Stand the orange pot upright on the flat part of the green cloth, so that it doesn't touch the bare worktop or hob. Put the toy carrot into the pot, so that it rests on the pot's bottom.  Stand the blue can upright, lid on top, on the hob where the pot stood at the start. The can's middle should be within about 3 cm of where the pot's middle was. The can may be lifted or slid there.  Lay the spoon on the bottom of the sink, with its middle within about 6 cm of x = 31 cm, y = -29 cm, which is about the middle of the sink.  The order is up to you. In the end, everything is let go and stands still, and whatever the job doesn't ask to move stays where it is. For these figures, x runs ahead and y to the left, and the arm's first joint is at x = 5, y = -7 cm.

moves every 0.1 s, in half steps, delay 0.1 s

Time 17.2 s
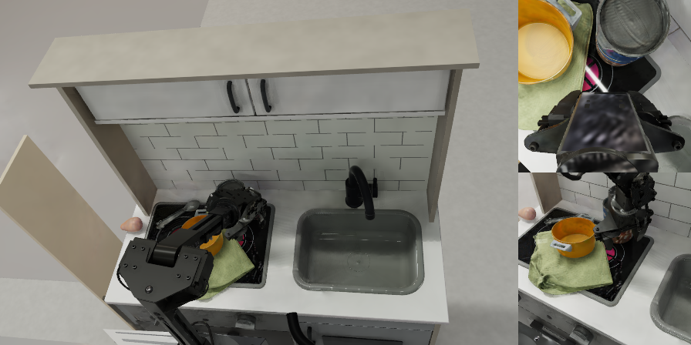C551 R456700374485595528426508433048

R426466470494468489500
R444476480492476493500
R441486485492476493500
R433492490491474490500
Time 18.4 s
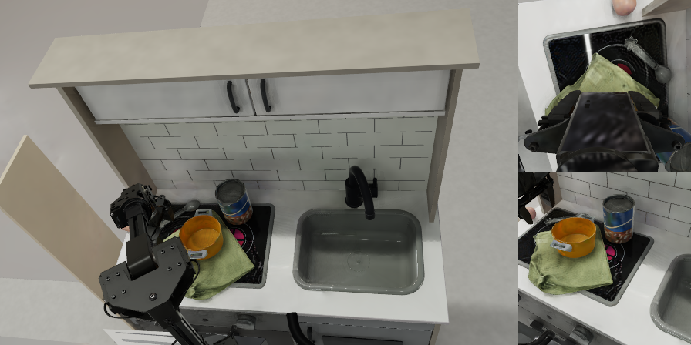C551 R416693372493598517471515405048

R441514507491476486500
R446514506493478486500
R449516510493478486500
R444518516493476486500
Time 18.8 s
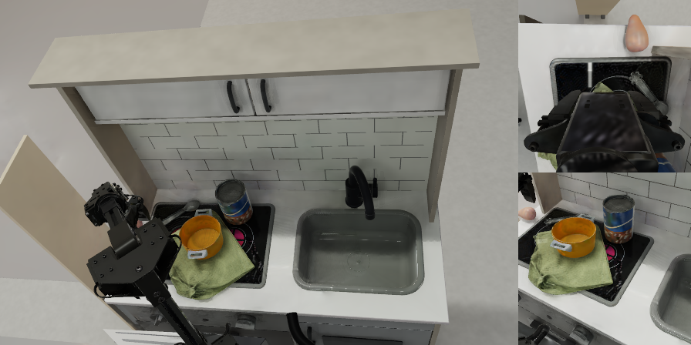C551 R404695375498599515487514402048

R451518515493478486500
R460526521493478486500
R466526527493478486500
R468526526492482488500
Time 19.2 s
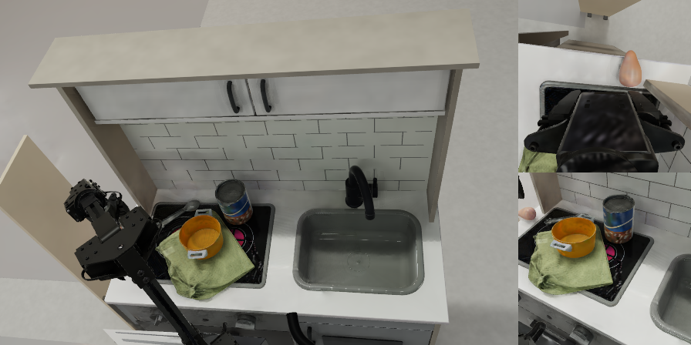C551 R394698380502599513502513401048

R485516511493490491500
R499514513496494494500
R506512517496494494500
R510514519496496494500
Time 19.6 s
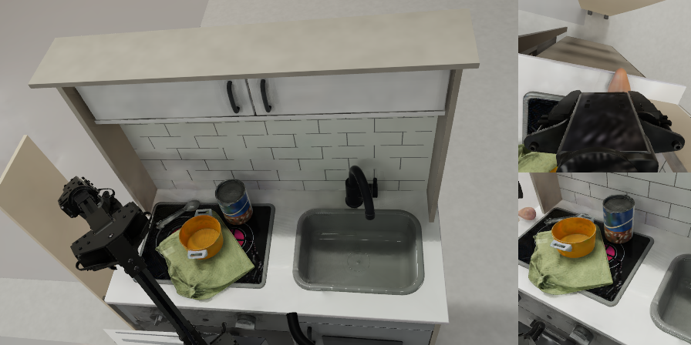C551 R389702384505599513509512401048

R512512518495498496500
R512508513495498496500
R511508511495500496500
R512508509493500495500
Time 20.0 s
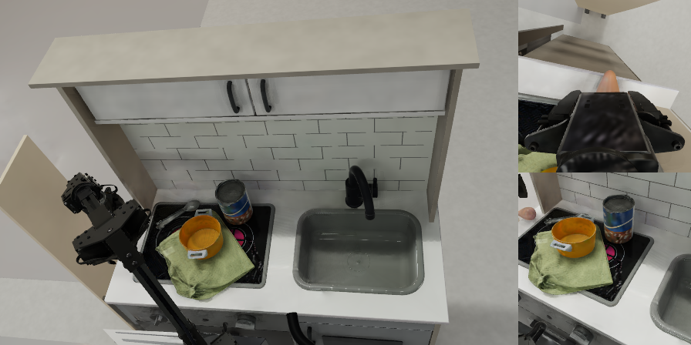C551 R389704388505599513511512401048

R513508510494498493500
R513508510496498494500
R511506504495500496500
R509502499495500496500
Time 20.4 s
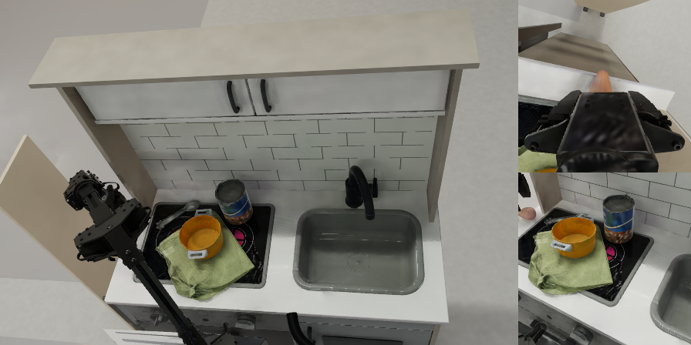C551 R390705391506599513512512401048

R510500497495500496500
R510500496495500496500
R510502496495500496500
R510502496495500496500
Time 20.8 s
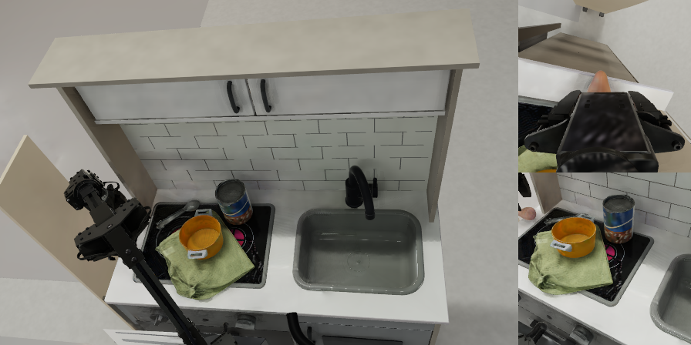C551 R390705391506599513512512401048

R508500497
R505500498
hold
hold
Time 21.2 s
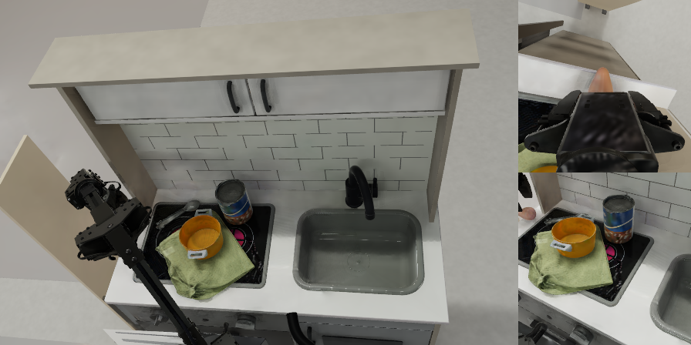C551 R391705391507599512512511401048

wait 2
R503520499500500500507
R504540495500500500507
R503542497
R501536503
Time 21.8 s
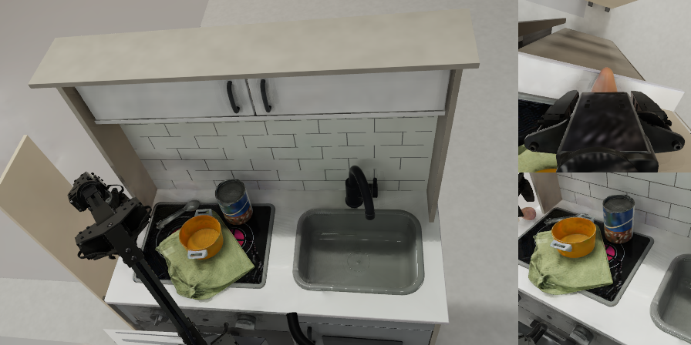C551 R392709390509599510513508401054

R498524506
R498518506
R497512503503500503468
R497506503503500503468
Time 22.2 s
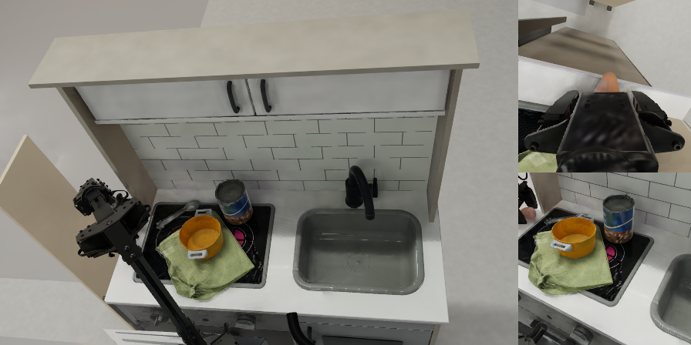C551 R392713390509599509513508401049

R496502505503500503479
R496504505503500503492
R496502505503502503492
R496502505503502503493
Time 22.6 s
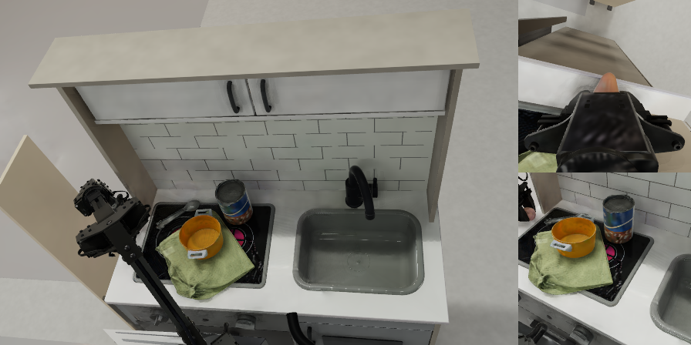C551 R392713390509599509513508401030

R488468502
R478432500
R484446498
R488470497
